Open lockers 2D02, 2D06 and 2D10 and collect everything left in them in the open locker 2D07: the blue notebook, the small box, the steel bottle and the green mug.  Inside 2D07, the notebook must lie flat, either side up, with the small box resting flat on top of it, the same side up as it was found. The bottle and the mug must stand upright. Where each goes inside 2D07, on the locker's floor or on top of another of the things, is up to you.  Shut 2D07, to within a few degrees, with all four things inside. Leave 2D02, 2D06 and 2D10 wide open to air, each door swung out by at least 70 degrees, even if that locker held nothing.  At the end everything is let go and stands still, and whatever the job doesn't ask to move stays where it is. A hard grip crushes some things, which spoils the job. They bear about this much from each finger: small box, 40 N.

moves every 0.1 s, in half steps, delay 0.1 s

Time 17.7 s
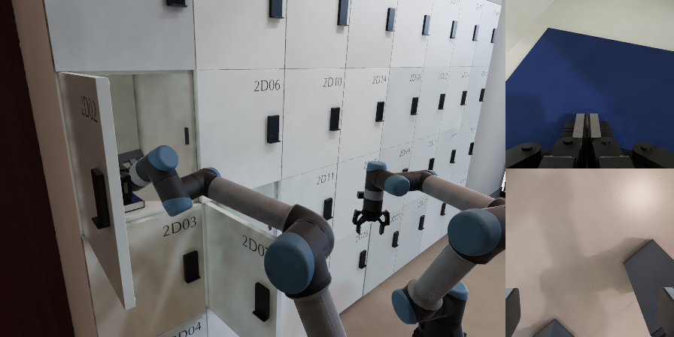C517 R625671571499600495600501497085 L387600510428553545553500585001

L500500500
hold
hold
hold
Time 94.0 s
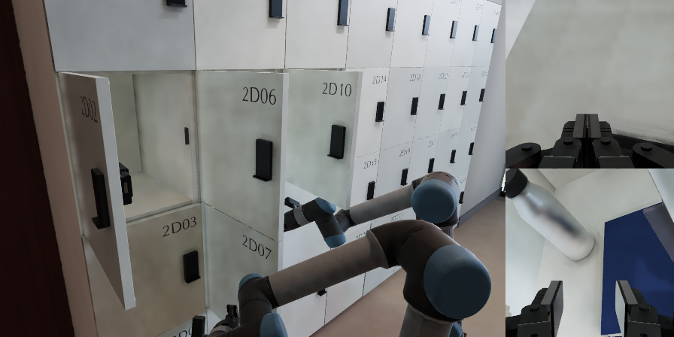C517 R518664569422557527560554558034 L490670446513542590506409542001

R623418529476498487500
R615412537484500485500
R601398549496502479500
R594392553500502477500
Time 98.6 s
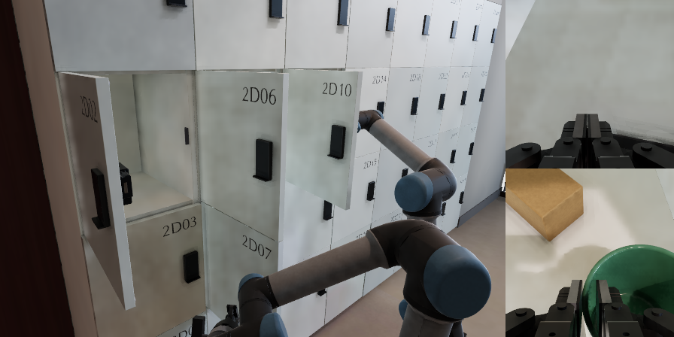C517 R562585638465575556585500553009 L490670446513542590506409542001

hold
R508492483
R517488466503502500491
R535480428
R547476401501504499491
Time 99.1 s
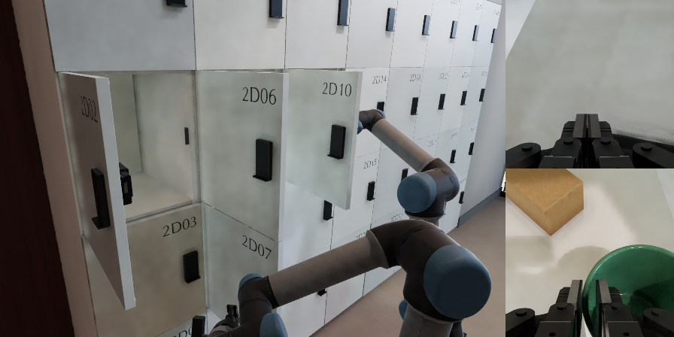C517 R563584634465575557585500553009 L490670446513542590506409542001

R559480372
R559488364
R554516360499496499491
R547536364499492499491
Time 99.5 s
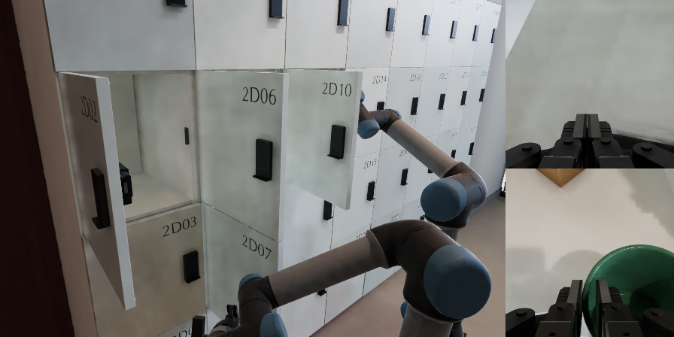C517 R573582613466575557586499552009 L490670446513542590506409542001

R526576380499484499491
R508598395500478503491
R487624417500470503491
R478630428501468504491
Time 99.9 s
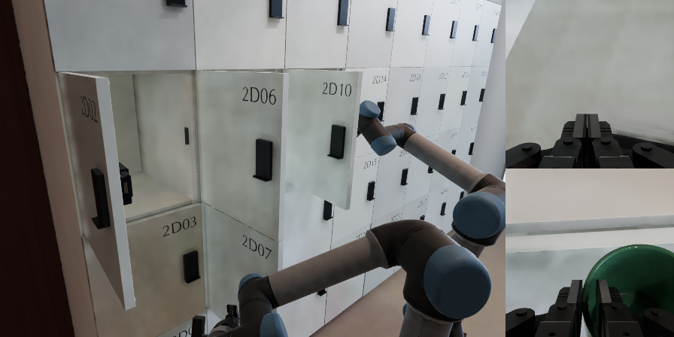C517 R577596592461576553580499560009 L490670446513542590506409542001

R469636441501466501491
R464636445501466501491
R459636451501464501491
R457638452501464501491
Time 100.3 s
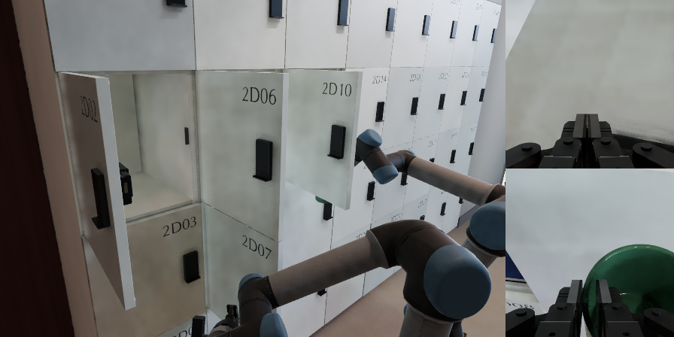C517 R571621582450575543565500576009 L490670446513542590506409542001

R452636452501466501491
R449634452500466500491
R439630451500466500491
R432628450499466501491
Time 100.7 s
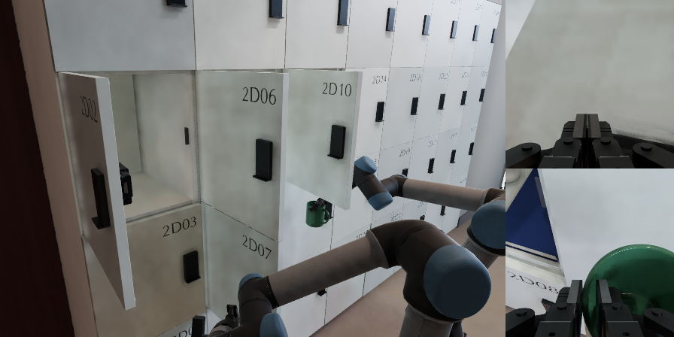C517 R562645574441574532548500588009 L490670446513542590506409542001

R418620444499470501491
R411612443497472500491
R396596443497476500491
R388586443497478500491
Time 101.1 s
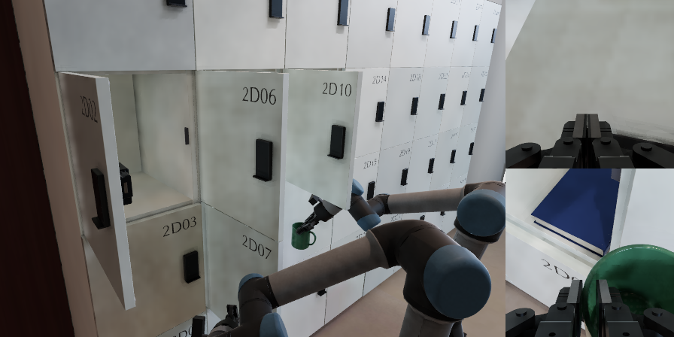C517 R547666564436574520530501595009 L490670446513542590506409542001

R375572450499486501491
R367562458501488501491
R358544470503496503491
R354534474504500501491
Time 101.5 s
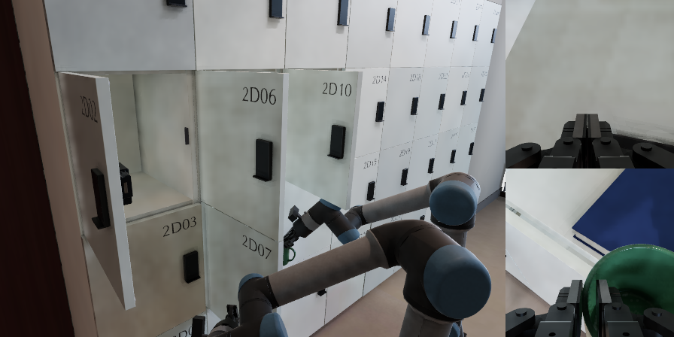C517 R525679556434574513521502598009 L490670446513542590506409542001

R351522480503510500491
R351518483501514499491
R349512488500520500491
R349512491500522500491
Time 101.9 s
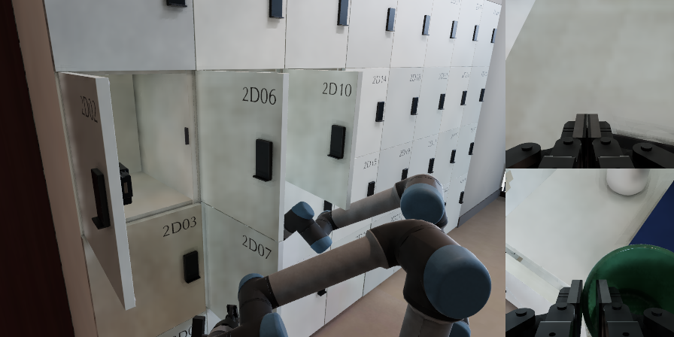C517 R498683553435574518527500596009 L490670446513542590506409542001

R350520498499528501491
R353530501499532501491
R374544508497536500491
R394550511500534497491
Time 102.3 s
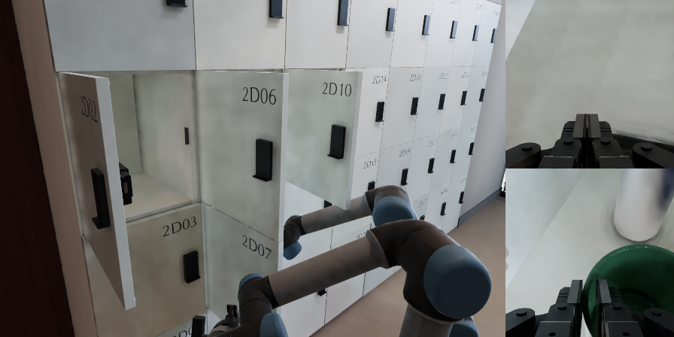C517 R471687553439574529544501590009 L490670446513542590506409542001

R439552510500524497491
R466548506501512499491
R493538501
R496528499
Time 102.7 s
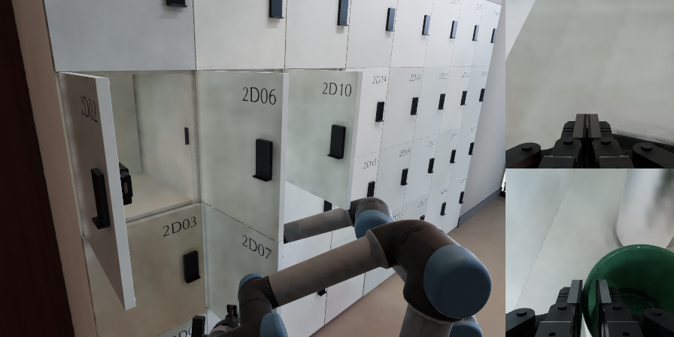C517 R460696555444574537556500583009 L490670446513542590506409542001

R500512497
R500508497
R500504497
R500504497
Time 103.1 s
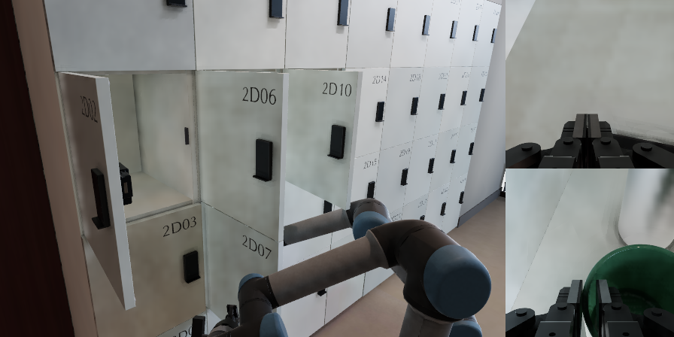C517 R460698555444574537556500583009 L490670446513542590506409542001

R500504497
R500504497
R500504497
R501504499
R501504499499500499525
R500504500499500499525
R500504500499500499525
R500502500500500500516
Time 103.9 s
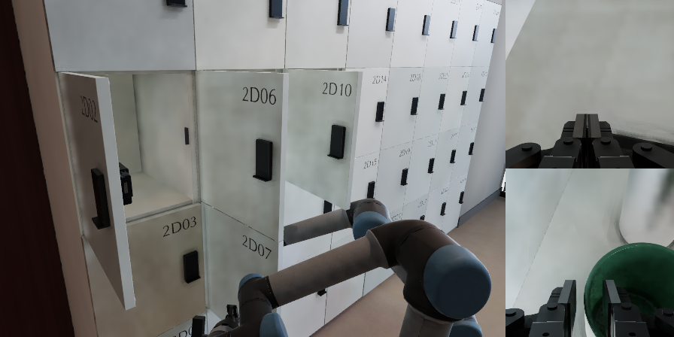C517 R460699554444574537556500583024 L490670446513542590506409542001

R506486497
R511472494
R531448491497502503500
R547432490494502506500
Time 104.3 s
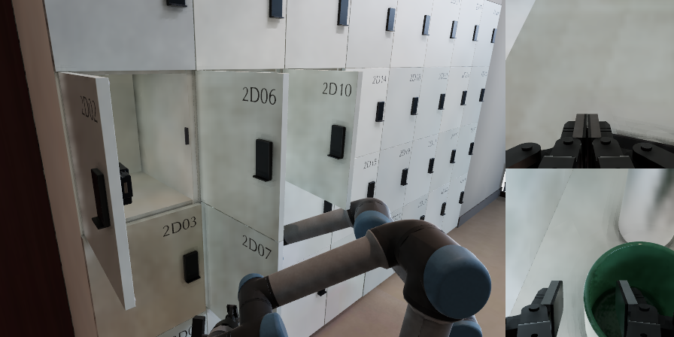C517 R461697554445575537556500583034 L490670446513542590506409542001

R586432501485506516540
R613440513478508526540
R639448525472510531540
R640444526472510531539
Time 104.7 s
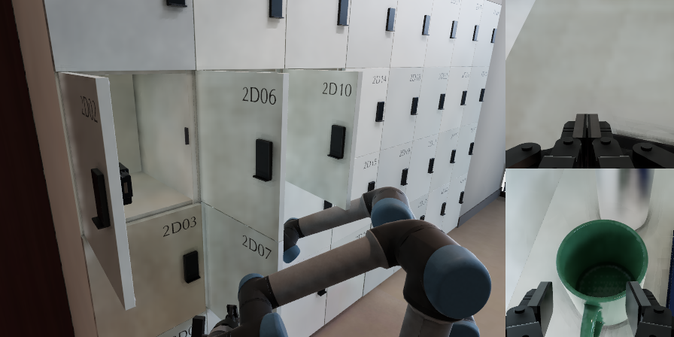C517 R477687554438572531558515580052 L490670446513542590506409542001

R640442529472510528527
R639438530473510527515
R637434534476510524500
R636430539477510520500
